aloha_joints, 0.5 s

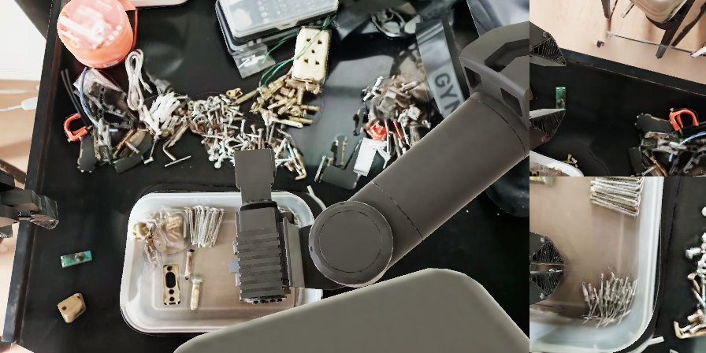R joints -75 -23 115 -133 -150 -33 -78, 197 3 20, 0 0 -100, -10 -99 0, 8. L joints -79 79 -89 -119 159 47 75, 308 302 113, 0 0 -100, 3 -100 0, 49. Camera 142 21 802, 24 -5 -97, -19 -98 0
[-1.383, 1.386, -1.557, -2.083, 2.774, 0.828, 1.301, 0.45, -1.307, -0.408, 1.999, -2.322, -2.625, -0.575, -1.356, 0.08]

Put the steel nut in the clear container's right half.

[-1.383, 1.386, -1.557, -2.083, 2.774, 0.828, 1.301, 0.46, -1.334, -0.396, 2.022, -2.324, -2.652, -0.591, -1.330, 0.00]
